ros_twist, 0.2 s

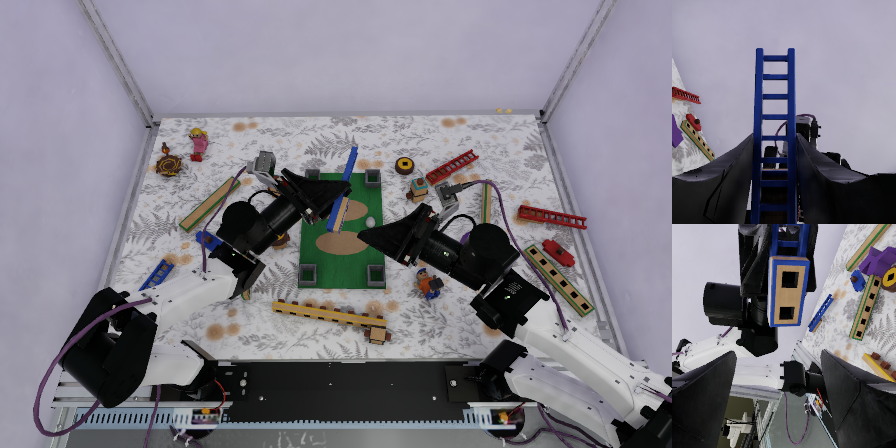R 192 -40 292, 56 83 0, 34 -23 -91, 66. L 287 11 303, 63 -74 24, -32 3 95, 31. Camera -169 11 944, 51 1 -86, 1 -100 -1

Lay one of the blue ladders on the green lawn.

right_twist: {linear: {x: 0.002, y: 0.002, z: -0.001}, angular: {x: 0.00, y: 0.00, z: 0.00}}
right_gripper: {position: 0.066}
left_twist: {linear: {x: -0.006, y: -0.029, z: 0.014}, angular: {x: -0.18, y: -0.04, z: -0.05}}
left_gripper: {position: 0.000}
